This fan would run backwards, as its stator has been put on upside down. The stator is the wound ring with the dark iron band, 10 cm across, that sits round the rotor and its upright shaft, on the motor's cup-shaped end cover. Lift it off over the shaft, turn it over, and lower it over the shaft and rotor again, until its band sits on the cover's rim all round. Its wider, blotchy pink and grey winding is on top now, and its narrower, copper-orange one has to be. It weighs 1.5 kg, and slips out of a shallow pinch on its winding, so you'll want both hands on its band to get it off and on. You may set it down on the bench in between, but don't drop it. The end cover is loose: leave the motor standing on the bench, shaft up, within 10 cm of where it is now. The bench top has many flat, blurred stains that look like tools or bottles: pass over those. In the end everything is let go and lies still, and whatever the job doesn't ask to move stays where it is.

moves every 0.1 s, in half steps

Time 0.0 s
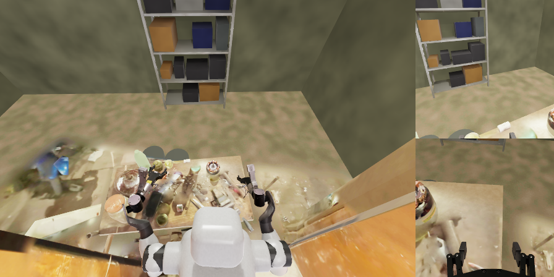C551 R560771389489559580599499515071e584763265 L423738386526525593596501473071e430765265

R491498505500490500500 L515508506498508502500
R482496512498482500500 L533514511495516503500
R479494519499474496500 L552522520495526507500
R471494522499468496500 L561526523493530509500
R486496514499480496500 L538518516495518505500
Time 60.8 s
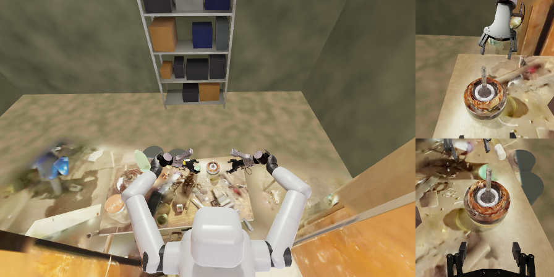C551 R533774407427567513518500598071e600693330 L481776407580559514517501401071e410702329

done
